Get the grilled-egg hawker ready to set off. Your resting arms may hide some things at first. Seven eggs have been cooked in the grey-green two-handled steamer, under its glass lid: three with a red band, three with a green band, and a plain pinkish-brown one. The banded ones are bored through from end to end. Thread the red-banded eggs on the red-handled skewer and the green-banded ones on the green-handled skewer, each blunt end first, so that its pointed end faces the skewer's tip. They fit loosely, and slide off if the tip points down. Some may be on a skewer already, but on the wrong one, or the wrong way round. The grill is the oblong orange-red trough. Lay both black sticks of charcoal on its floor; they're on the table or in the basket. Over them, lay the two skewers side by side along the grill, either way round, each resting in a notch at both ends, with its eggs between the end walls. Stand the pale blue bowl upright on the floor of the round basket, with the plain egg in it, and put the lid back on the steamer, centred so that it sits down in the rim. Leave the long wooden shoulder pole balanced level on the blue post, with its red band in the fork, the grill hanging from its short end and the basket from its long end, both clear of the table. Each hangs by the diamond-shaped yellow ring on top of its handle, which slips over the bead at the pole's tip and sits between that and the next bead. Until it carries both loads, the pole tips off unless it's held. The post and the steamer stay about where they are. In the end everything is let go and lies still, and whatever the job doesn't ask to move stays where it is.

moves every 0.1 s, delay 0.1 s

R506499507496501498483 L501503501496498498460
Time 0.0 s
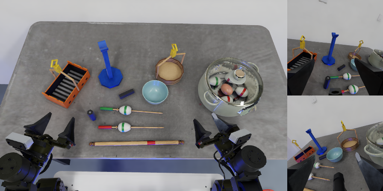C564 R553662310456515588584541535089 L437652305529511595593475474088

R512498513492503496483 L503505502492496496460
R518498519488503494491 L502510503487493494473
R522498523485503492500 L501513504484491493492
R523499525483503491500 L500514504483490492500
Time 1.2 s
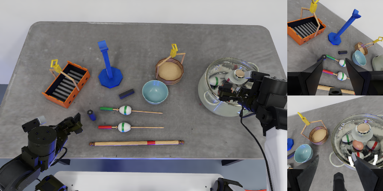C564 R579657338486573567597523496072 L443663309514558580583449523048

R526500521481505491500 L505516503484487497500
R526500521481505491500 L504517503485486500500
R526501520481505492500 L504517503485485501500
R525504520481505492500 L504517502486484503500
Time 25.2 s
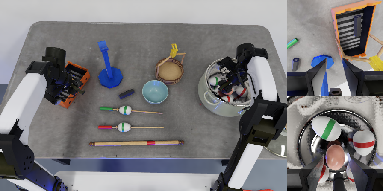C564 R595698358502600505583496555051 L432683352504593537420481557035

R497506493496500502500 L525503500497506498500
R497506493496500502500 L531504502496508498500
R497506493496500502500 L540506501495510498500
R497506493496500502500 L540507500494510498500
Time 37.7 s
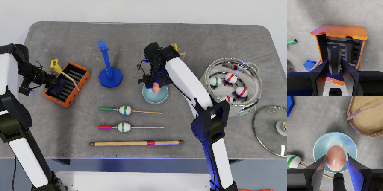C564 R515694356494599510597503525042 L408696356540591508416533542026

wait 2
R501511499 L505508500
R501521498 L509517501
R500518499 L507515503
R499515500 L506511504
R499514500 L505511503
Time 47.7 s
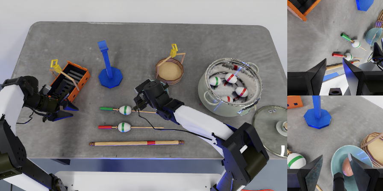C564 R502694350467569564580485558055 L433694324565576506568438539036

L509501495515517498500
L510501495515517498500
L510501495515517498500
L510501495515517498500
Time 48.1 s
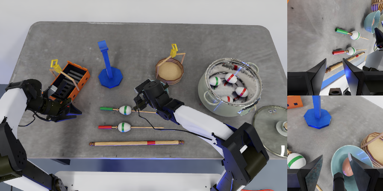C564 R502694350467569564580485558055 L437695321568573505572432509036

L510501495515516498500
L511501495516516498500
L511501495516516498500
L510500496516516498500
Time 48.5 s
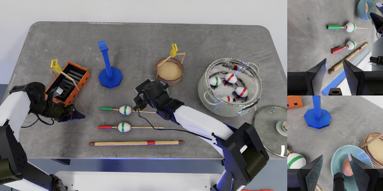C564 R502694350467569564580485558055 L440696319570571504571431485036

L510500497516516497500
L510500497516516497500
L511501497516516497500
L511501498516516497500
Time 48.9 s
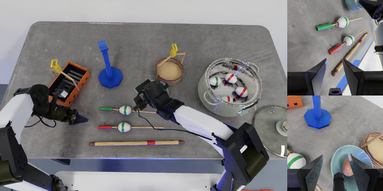C564 R502694350467569564580485558055 L444696317573569503563435458036

L511500499517515497500
L511500499517515497500
L511500499517515497500
L511500499516515497500
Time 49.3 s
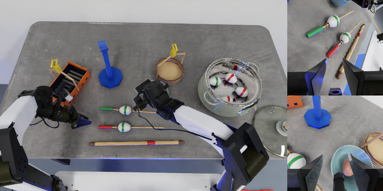C564 R502694350467569564580485558055 L447697316575566502551444435036

L511500500516515497500
L512500500517515496500
L512501500517514496500
L511501500516514496500
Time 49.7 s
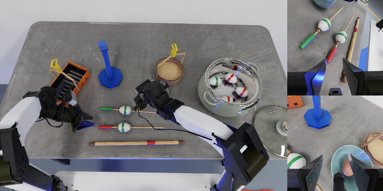C564 R502694350467569564580485558055 L451697316577564501536458416036

L511501501516514496500
L511501500516514496500
L512501500516514496500
L512501500516515496500
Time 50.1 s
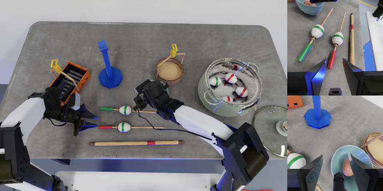C564 R502694350467569564580485558055 L456698316579561500516478404036

L512503500516514496500
L512505500514512497500
L509504500510509498500
L507504500505505498500
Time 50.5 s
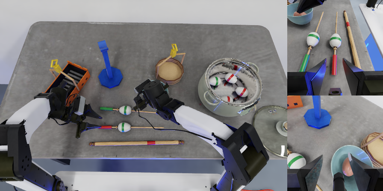C564 R502694350467569564580485558055 L459700316581559498501494400036

L505505499502502498500
L505506499
L506505500501501498500
L506505500
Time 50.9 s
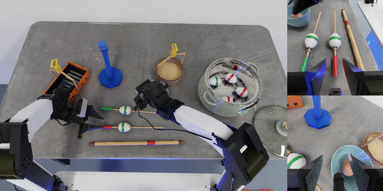C564 R502694350467569564580485558055 L461702316581559497497499400036

L504503500
L503501499
L502500499
L502499499
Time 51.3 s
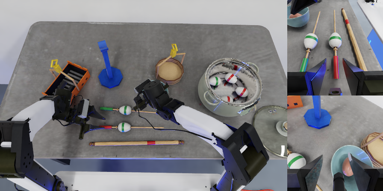C564 R502694350467569564580485558055 L461704316581559497497500400036

hold
L502499499
L502500499
L502500499
L501499499
L501499498
L501499498
L501499498
L501499499
L501499498
R500508498500500500469 L505506497499500499491
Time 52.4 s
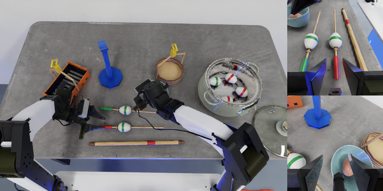C564 R502694350467569564580485558055 L461704317581558498497500400036

R501515497500500500469 L508512497499500499491
R501513498500500500481 L507510499499499499495
R500510500 L505508500
R499509501 L505508500
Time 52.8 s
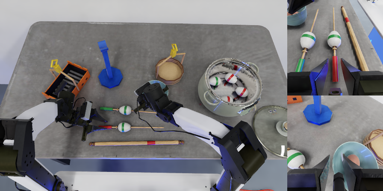C564 R502698349467569564580485558024 L463707316581558498497501400027

R500511500 L506509499
R500509500 L505508499
R500505500 L504504500
R500505500 L504504499
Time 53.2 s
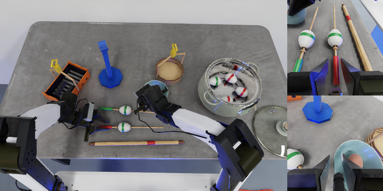C564 R502701349467569564580485558024 L465710316581558498497501400027

R500506500 L504506499
R500508499 L504507499
R501507499 L503505499
R500504500 L502502499
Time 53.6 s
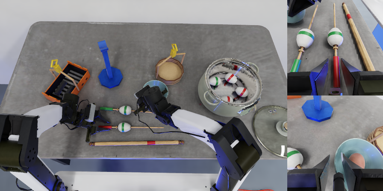C564 R502704349467569564580485558024 L466712316581558498497501400027

L502501499
hold
hold
hold
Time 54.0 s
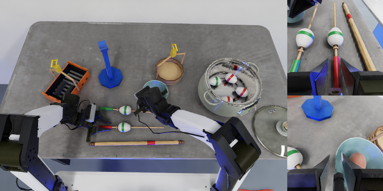C564 R502704349467569564580485558024 L466712316581558498497501400027

hold
hold
hold
hold
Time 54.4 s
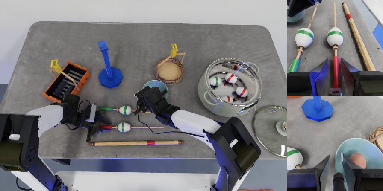C564 R502704349467569564580485558024 L466713316581558498498500400027

R501500500500500500476 L500500500500500500474
R501500500500500500476 L500500500500500500474
R500500500500500500489 L500500500500500500488
L500500500500500500489
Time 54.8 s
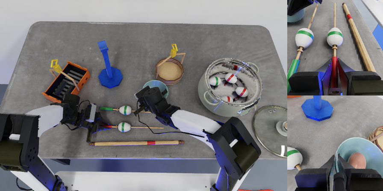C564 R502704349467569564580484558005 L466713316581558498498500400013

L500500500500500500489
L500500500500500500489
R501489500
R501478500
R511469501500496500496
R520467502501492501496
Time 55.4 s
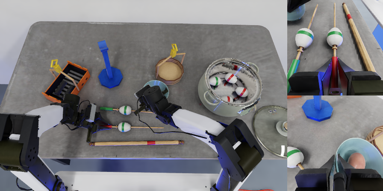C564 R503699348466570563579485559005 L466713316582558498498500400013

R519475502501492500496
R524488500501489500496 L500492500499500497490
R529496498500485500496 L500484500499500494490
R529495501501487500496 L500482499500500492490
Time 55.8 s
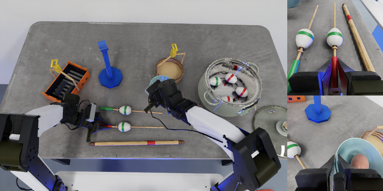C564 R513694349460570559573486567005 L466711316582557497498499400013

R528494502502486500496 L501478498501500491490
R529495499502483501496 L501475498500500490490
R527495499502485501496 L502477498500500491490
R527495499502485500496 L502478493500497492490
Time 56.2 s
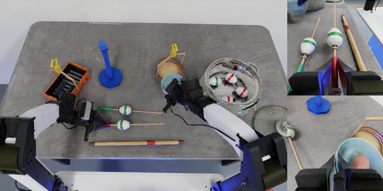C564 R526694350452571552562485577005 L466704315587549498498498400013

R528495498502483501496 L502476490501494493490
R526494499502485501496 L502478492500494494490
R515495510502486501496 L503480486500489497490
R506496520502486501496 L503481477499484499490
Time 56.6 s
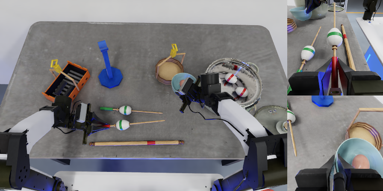C564 R538694351445571544549485586005 L467697311590543504505498400013

R498496521502491501496 L504481475499480501490
R491496516501495502496 L503483477498479503490
R491495508501497502496 L503483477498478503490
R494494502501498502496 L502484476498477503490
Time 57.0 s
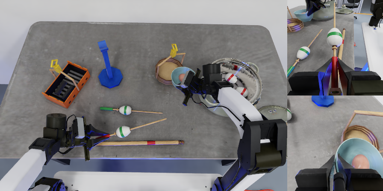C564 R538695358442571539542484590005 L469689297585545526530499405013

R496494500 L501484477498476503490
R496494500 L499487479497477503490
R497494500 L496492489497482502490
R497494500 L496493495498484502490
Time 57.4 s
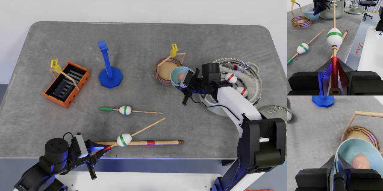C564 R538695358442571539541484590005 L471685286576550542549499413013

R497494500 L500490495500485502490
R497494500 L503489502500489502490
R497494500 L504492511499490503490
R497495501 L506494512499494502490
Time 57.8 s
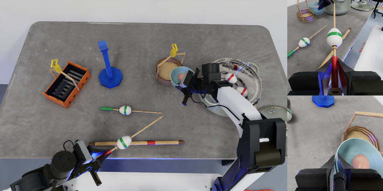C564 R537695358441571539541484590005 L472685284567557547558499419013

R498496501 L507493511500496501490
R499497500 L507492511501497500490
L505491509502498499490
L505491509502498499490
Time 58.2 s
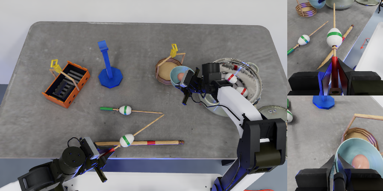C564 R537694358441570539541484590005 L475686286564562546559499419013

L506491510502498500490
L507492510501498500490
L505492508
L503491506503499498490
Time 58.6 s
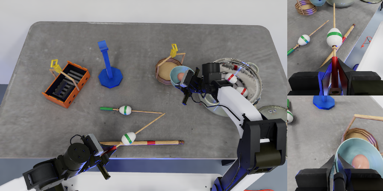C564 R537694358440570539541484590005 L476686288562565545560499420013

L502491506503499497490
L501491505503499497490
L501492505503499498490
L501492505504499498490
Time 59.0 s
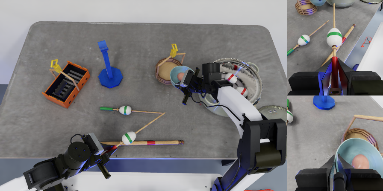C564 R537693358440570539541484590005 L476686288562564545560498420013

L501492505504499498490
L501492505504499498490
L502492505504499498490
L501492505504499498490
L501494504503499498490
L500494504
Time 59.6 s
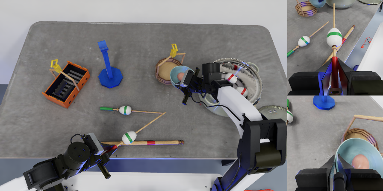C564 R537693358440570539541484590005 L477685288563563545559499420012

L500494504
L500494504
L500495504
L500495504
L501495504
L501495504
L500495504
L500495503
L500495504
L500495504
L500495504
R495500509501500500496 L501495503
R489500518503500500496 L501495503
R484501527504500499496 L500495503
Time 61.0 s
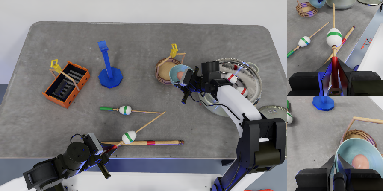C564 R535693360440569540540483590005 L477685288563563546559499420013

R483502532505501498496 L500495504
R484504532505502498496 L500495504
R486505528504502499496 L500495503
R493505519502502499496 L501495503
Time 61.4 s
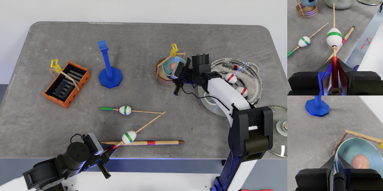C564 R527693372440567544538476589005 L477685288563563546560499420013

R497509513 L500495503
R498514510501502499496 L500495503
R499512507 L500495503
R500512504 L500495504
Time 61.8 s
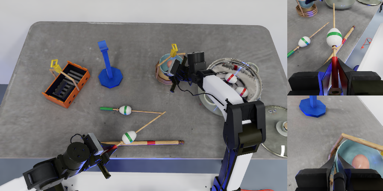C564 R526696375440566545539475589005 L477685288563563546559499420013

R502513503 L500495504
R502515502 L500495503
R502512502 L500496503
R502510503 L500496504
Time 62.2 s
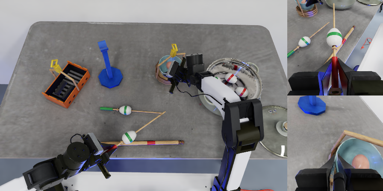C564 R525699376440566545539475589004 L477685288563563546560499420013

R502511502 L500495503
R502513501 L501495503
R502512502 L500495504
R502509502 L500495504
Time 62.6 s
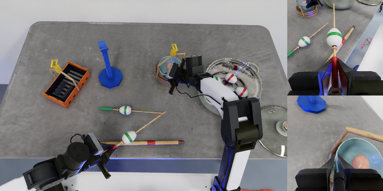C564 R525701376440566545539475589004 L477685288563563546559499420013

R502506502 L500495504
R502504501 L501495503
R502505501 L501495503
R502505501 L501496502
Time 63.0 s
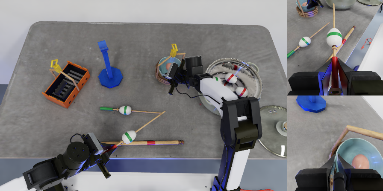C564 R525702376440566545539475589004 L477685288563563546560499420013

R502504501 L500496502
R502505501 L500497503
R502505501 L500497503
R502505501 L500497502
R503505501 L500497502
R503504501 L500497503
R502503501 L500497503
R502503501 L500497502
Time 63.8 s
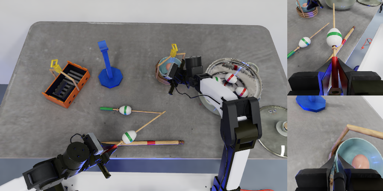C564 R525702376440566545539475588004 L477685288563562546560499420013

R502503501 L500497502
R502503501 L500497502
R502503501 L500497502
R501502501 L500497502
L500497502
L501498502
hold
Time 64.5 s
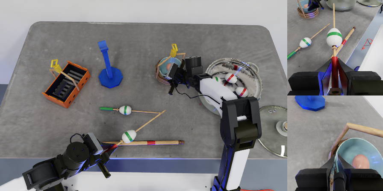C564 R526703376441567546540475588004 L477684289563562547560499420013

hold
hold
hold
R500500500500500500518
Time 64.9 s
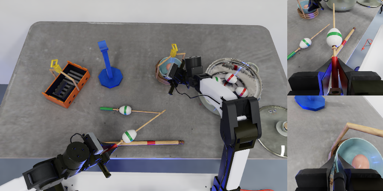C564 R526703376441567546540475588004 L477684289563562547560499420013

R501500500500500500518
R501501499500500500513
R501502498
R501502498
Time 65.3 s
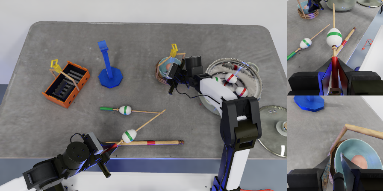C564 R525703377441566547540474588021 L477684289563562547560500420013

R501502498
R501502497
R501490497
R501477496
R509473486
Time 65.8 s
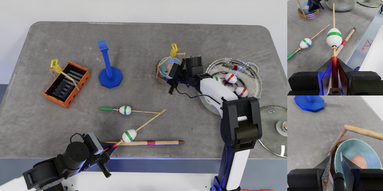C564 R526698377441566547540473588021 L477684289563562547560500420013

R516479475
R519487471497500499500
R516488468497498499500
R513487465497496499500
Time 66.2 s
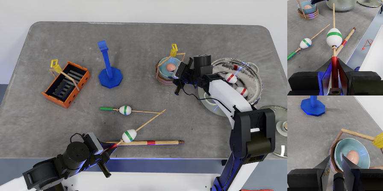C564 R532690368442566547541473587021 L477684289563562547560500420013

R512486464497496499500
R499482459496491495500
R486477455495486492500
R479479458495484491500
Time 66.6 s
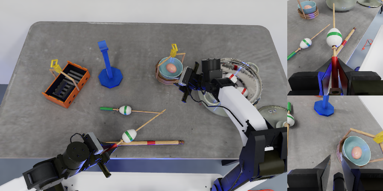C564 R533683357441569542533473590021 L477684289563562547560500420013

R480484463495485491500
R484489469495488491500
R483489469495488491500
R482489468495487491500
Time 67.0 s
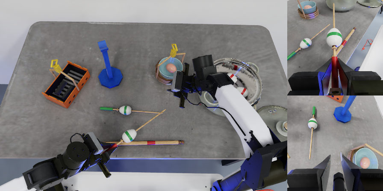C564 R525675345442576529513474596021 L477684289563562547560500420013

R484491469495488492500
R484493469495488492500
R482493468495487491500
R484495471495488492500
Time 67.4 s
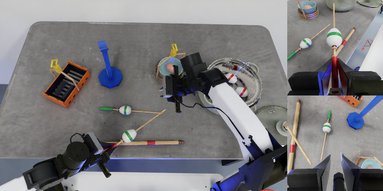C564 R517670335446582517495477597021 L477684289563562547560500420013

R485496470495488491500
R484495467495488490500
R486495470496489492500
R486498470496488491500
